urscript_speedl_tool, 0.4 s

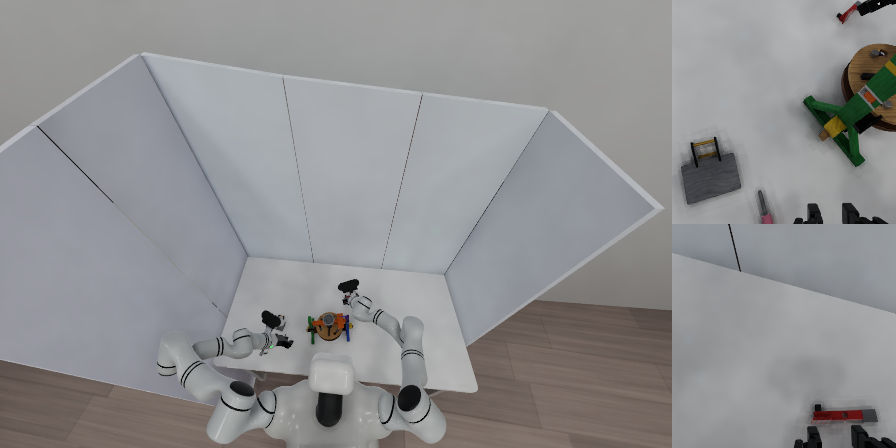R 44 1276 544, -13 87 48, 96 0 28, 34. L -242 1238 329, 32 91 25, 83 -15 -53, 25. Camera 1334, -1 77 63, 100 2 0

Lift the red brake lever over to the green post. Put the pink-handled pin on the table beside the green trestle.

speedl(in_tool([0.000, 0.001, 0.000, 0.00, 0.00, 0.00]), a=5) # right
rq_move(117) # right
speedl(in_tool([-0.039, -0.066, 0.011, 0.27, -0.26, -0.31]), a=5) # left
rq_move(152) # left
